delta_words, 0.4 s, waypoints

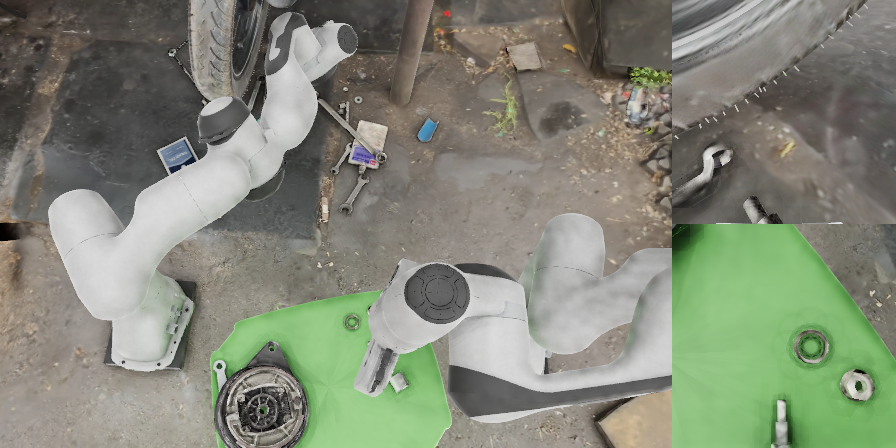R 87 824 182, -13 99 5, 39 0 92, 25. L -105 1138 1076, -53 68 50, 68 0 73, 16. Camera 1187, 2 91 42, 100 -2 0

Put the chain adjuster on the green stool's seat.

R right 0 tipaway 0 close 1 L up 3 away 1 tipaway 0 close 16
